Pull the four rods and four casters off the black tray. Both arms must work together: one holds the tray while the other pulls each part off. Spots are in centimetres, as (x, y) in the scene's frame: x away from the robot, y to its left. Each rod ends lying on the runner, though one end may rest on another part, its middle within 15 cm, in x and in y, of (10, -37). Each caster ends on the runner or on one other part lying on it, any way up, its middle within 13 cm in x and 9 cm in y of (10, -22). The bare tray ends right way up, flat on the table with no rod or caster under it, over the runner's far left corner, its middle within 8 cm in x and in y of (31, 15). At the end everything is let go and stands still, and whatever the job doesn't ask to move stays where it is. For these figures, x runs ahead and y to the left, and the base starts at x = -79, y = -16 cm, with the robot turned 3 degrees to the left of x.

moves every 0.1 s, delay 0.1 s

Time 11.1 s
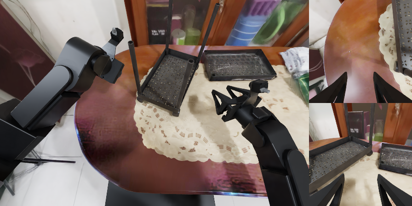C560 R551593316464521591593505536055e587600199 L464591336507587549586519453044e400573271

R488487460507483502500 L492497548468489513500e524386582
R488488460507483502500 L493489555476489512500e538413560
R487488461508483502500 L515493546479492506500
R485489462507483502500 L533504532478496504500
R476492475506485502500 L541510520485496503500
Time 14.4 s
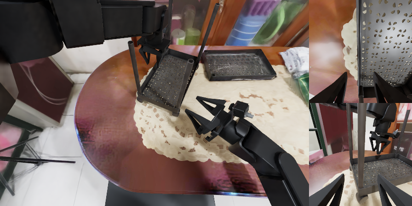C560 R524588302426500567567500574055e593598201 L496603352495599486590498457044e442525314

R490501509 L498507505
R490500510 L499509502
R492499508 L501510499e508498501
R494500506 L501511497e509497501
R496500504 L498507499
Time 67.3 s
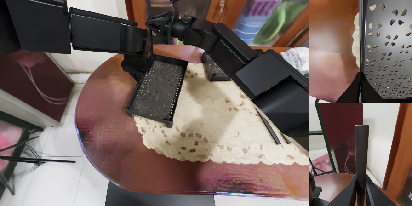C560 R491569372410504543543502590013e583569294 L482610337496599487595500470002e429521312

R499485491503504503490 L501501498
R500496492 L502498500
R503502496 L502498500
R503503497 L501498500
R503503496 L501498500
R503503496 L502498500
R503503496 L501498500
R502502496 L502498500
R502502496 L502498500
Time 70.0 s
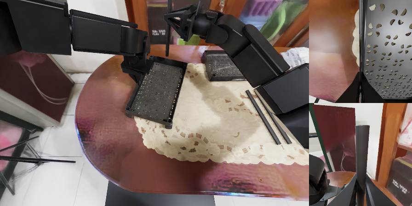C560 R510562365415509552552504585013e599572283 L482611336495599486595500470002e429521312

R538507469486507490490
R535508470485507490490
R536509471485507490490
R538510472485508489490
R538512472484508488490 L500496499499499499499
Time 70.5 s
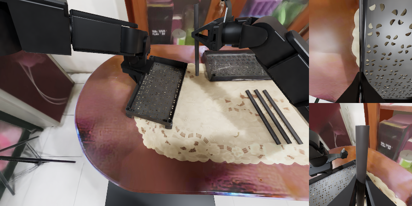C560 R531570353430542557568516572013e615569270 L482611336495599486595500469002e429521312

R536511472484508489490 L500493499499499497499
R536512473484508489490 L501483498499498493499
R537515473484508489490 L499475497499497490499
R538519474483508489490 L498470498500496486499
R537523473482508488490 L499469499500496482499
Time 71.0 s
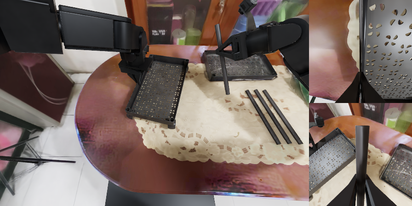C560 R551578342452572549583519553013e625562262 L483606334505598482595490472002e423521310

R537527473482508488490 L499474497499496481499e457514479
R536531472482508488490 L498481496498495481499e459523477
R538535472482509488490 L501489492497496479499
R538537473482509487490e513478493 L500490492497496480499
R540539473481509487490e512476496 L499487497498495481499
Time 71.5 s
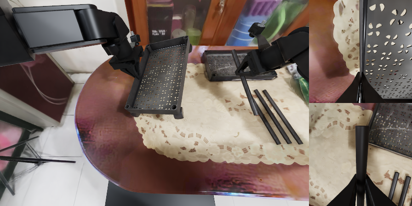C560 R570592330475592529593514533013e631555256 L484596331539590480588457478002e405527300

R543538475480509486490 L498488497499495481499e473531474
R542534483484510488490 L498489497499495481499e475536472
R539537484485509489490 L499493493497495480499
R528537488489507492490e501489506 L497492495497495481499
R518538492494505495490e500491508 L496489499499495481499e485531473
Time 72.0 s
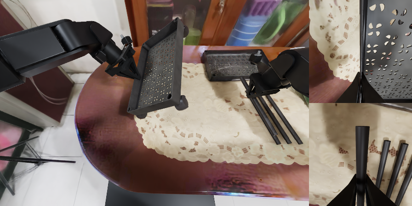C560 R586610319496600504598503518013e634550255 L485592327568570480569429486002e394541289

R511525496496502497490 L495492499498494482499e488537471
R508514501 L497497496497494481499
R504509502 L496496497497495481499
R501507499 L493494502498494482499e497532473
R499504499499500501522e500491506 L492495504498493483499e501537471
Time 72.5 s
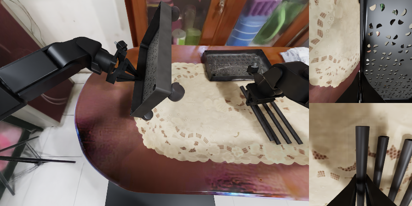C560 R590620317501600501599499515013e633549257 L487587324589542482541409491002e390556277

R499503498499500501522e501489507 L495498502496493481499
R504492501499500499518 L502497498496495481499
R507484502 L501497500497495482499e513536478
R501471499502500501530 L499497502498496485499e516536478
R493458498503497504530 L501499503498496487499
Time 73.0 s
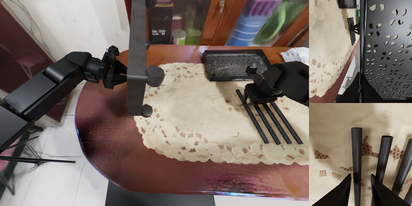C560 R590619317500600499599500515039e634545259 L484584322598513488513401497002e390570265

R478452496509491510518e513471488 L500501502498497492499
R469453496514488515500e514472483 L498498505499497494499e513520488
R467459487513485515500 L499499504499498496499e516522489
R465467484512485516500 L502499504499498496499
R465470484512485516500 L500501502
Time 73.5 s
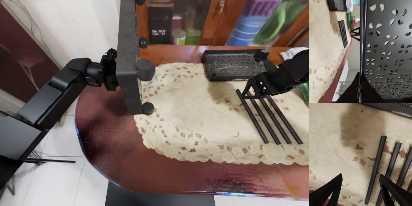C560 R577599315478596515593516533062e639535252 L485583322600502491501400499002e396581259

R467472482511486516500 L498501504e512513494
R468471483511487516500 L498501504e515517492
R468471483511486515500 L502497504499498496499
R467471483511486515500 L502501502
R467471484511486516500 L499501503
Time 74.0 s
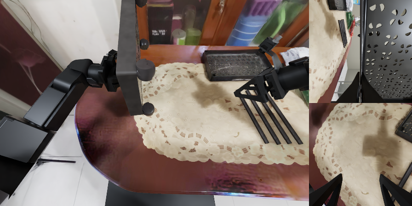C560 R560584310446580526574529561062e642531245 L485583322600501490501400500002e400585257

R468472484510486516500 L499500503e511511495
R468472485510487515500 L499500503e513512495
R467471485511487516500 L502498503500498497499
R465471484512486516500 L502500501
R464473484511485516500
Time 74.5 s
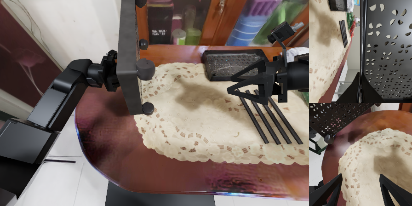C560 R543569304421555525548530583062e642532245 L484584323600502491502400500002e403588255

R464471485511485516500
R465471487512486516500 Le508506498
R465470487512486516500 Le508507498
R463470487512486517500 L502497501
R462470489513486517500
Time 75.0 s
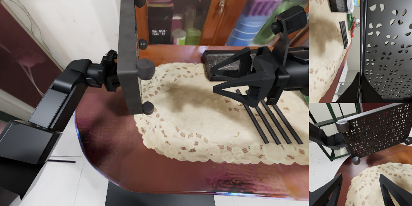C560 R526555297404526511516520597062e637542252 L484584323600502492502400500002e404589255

R458473491512487515500
R455476495511489514500
R456484497508492511500e462537535
R458493499504495507500e462532530
R470497501502498504500
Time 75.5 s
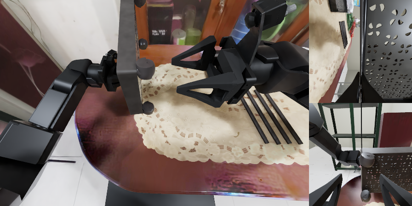C560 R504545291400502494494502600062e623559268 L484584323600501492501400500002e404589255

R481500501501498502500
R492501502
R497501505
R499500504
R499500504
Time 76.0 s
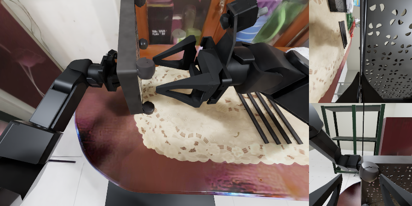C560 R498545291400499491491501600062e616564273 L484584323600501492501400500002e405589255

R499500504
R499500503
R499500503
R499500503
R499500503
R499500503
R499500503
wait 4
R497500501497500500491
R495500502495500499491
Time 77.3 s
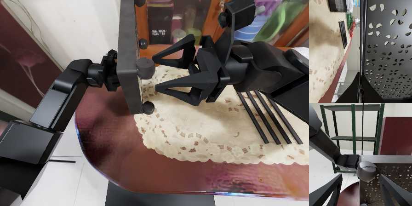C560 R497545292400500492492501600061e615564273 L484584323600501492501400500002e405590255

R490501503491500499495
R486501505488500500500
R487501503489499500500
R491501502493499500500
R497500501497500500500
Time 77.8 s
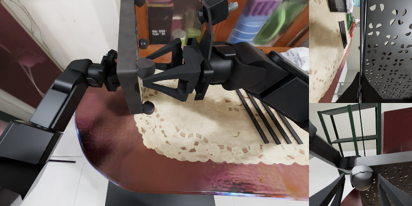C560 R492546293400500492492515599053e611566277 L484584323600501492501400500002e405590255

hold
R500499499498499500460
R499499499498499500460
R499499499499500500460
R499499500499500500468
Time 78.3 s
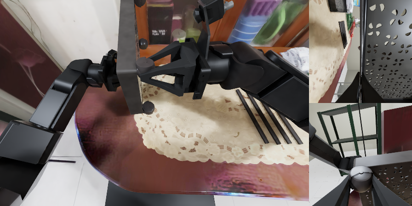C560 R491546293400500492492517598032e611566277 L484584323600501492501400500002e405590255

R502499500500499501468
R504499500501499502468
R506500502505499503490
R509500502508499504490
R510500502510499504490
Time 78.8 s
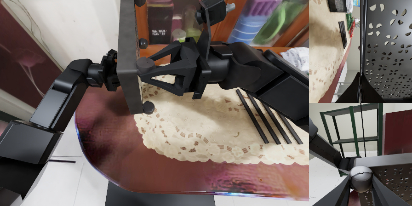C560 R492546293401498489489511599032e611567277 L484584323600501492501400499002e405590255

R512500502512500504490
R513500502514501505490
R513500502516501505490
R512499502516501504490
R511498502517501504490
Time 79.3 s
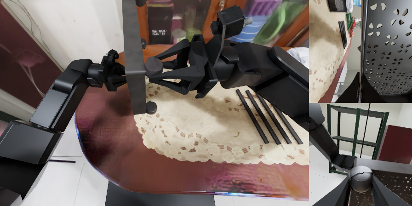C560 R495546294401494486488482598032e612567275 L485584323600501492501400499002e405590255

R511498501517502504490
R509499501516502504490
R508500498515501504490
R507499498515501504490
R505498497508501503490
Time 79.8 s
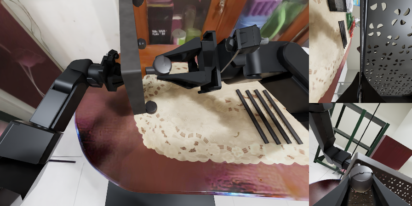C560 R499547296401494487492451587032e612569272 L485584323600501491501400500002e405590255

R502497494
R500497492
R500497493
R501497493
R501497493
R501498493
R501497493
R501498493
R501498493
R501498493
R501498493
R501498493
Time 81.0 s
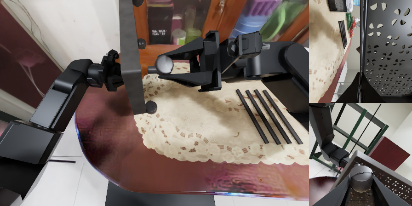C560 R499547296401493488493447585032e612570271 L485584323600501491501400500002e405590255

R501498495
R501497497
hold
hold
hold
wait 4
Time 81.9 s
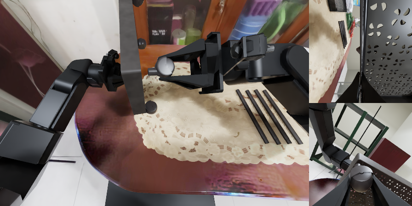C560 R499546295401492487493447585032e613571270 L485584323600501491501400500002e405590255

R506501501
R511501502
R525505506500501498490
R537508509499502497490
R546522516495507492490
R549534521491511487490
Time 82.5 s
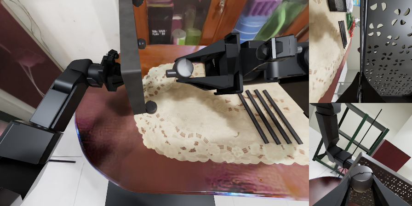C560 R509547294401493485491448585032e620567265 L484584323600501491501400500002e405590255

R549543523488513484490
R547545523487514482490
R545547522486514482490
R544549520486513482490
R545550519486513482490
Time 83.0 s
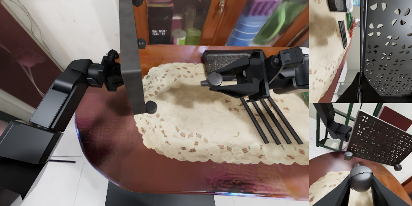C560 R531566302402519504497466594032e633554251 L484584323600501492501400500002e405590255

R546550519486514482490
R547550519486514482490
R547550518486514482490
R547549518486514483490
R549548518486514483490
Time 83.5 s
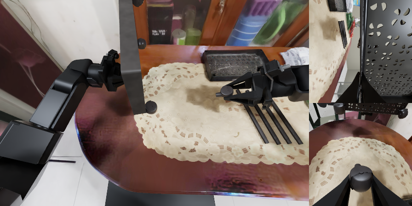C560 R551588309414549515510487599032e638546246 L484584323600501492501400500002e405590255

R546547518487513484490
R543544518490512485490
R529537516494508490490
R517534511497505495490
R506528508499502498490
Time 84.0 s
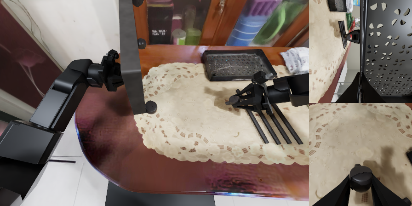C560 R568609314430569518525501597032e638546247 L484584323600501491501400500002e405590255

R503522503
R505517501
R505514499
R504509500499501498522
R504507500499501498522
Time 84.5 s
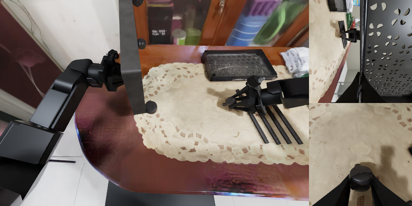C560 R568614316430569519526500597033e636549249 L484584323600501492501400500002e405590255

R503501499499500498521
R503495499
R500480499500500501500
R497468498501499502500
R481463494502495507509
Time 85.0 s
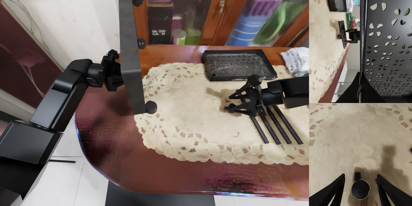C560 R567612314430569517526504596053e637548249 L484584323600501492501400500002e405590255

R464462490504492514509
R451468484504490518506
R446473481503489520500
R443479477501488521500
R445481476501489521500
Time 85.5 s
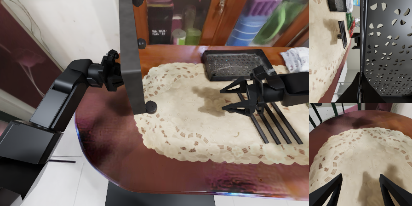C560 R549595308412547509513504599062e636550249 L484584323600501492501400500002e405590255

R446479478501489520500
R448480478502489519500
R448482481502491518500
R450486481501491516500
R452490484501493512500
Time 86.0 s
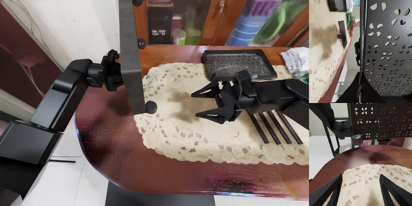C560 R523585298401513494494504600062e626565254 L484584323600501492501400500002e405590255

R454493487501495509500
R458498487501496505500
R460502489500497503500
R471502492500497502500
R480503493
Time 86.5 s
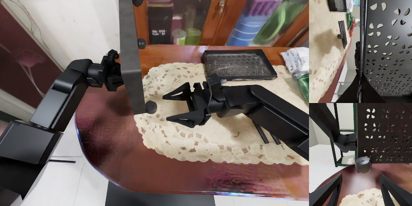C560 R503581293401499488488501599062e614577260 L484584323600501492501400500002e405590255

R491505497
R496504499
R498504499
R498504499
R498504499
R498504499
R498504499
R498502500
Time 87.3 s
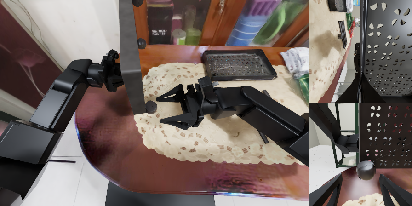C560 R500582292401499487487501599062e612579261 L484584323600501492501400500002e405590255

R498502500
R498502500
R498502500
R498502500
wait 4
R497500501503500500491
R495500502505500501491
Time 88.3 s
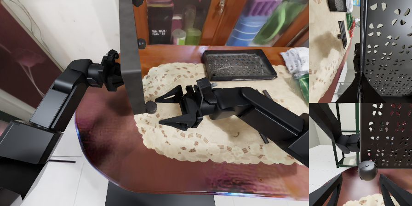C560 R499583292401500486486500599061e611580261 L484584323600501492501400500002e405590255

R489498504508500502495
R486499507512501502500
R488496507509501503500
R492496506506500503500
R498499506503501501500
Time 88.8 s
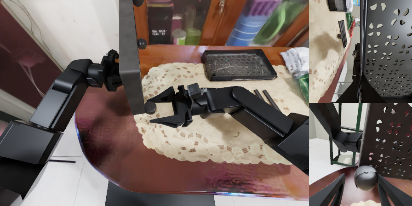C560 R493583292401500485486485598053e606583263 L484584323600501491501400499002e405590255

R501498507
R502498506500501500460
R501497505500501500460
R501498504500500500460
R501497502500500501468
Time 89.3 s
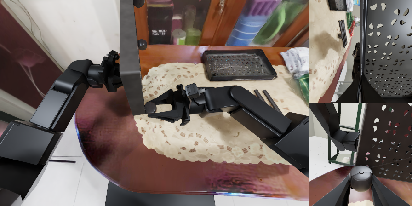C560 R492583293401500487487483598032e605583263 L485584322600501491501400500002e405590255

R503497503499499501468
R505497503498498500468
R507497504494496499490
R508498505491495499490
R509498506489495498490
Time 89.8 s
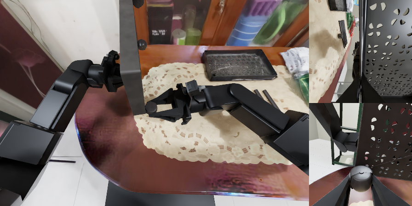C560 R493583294402500483483489598032e605582265 L485584322600501491501400500002e405590255

R511499507487495497490
R513499508486496496490
R512500508484497495490
R511500507483498494490
R511500508483499494490
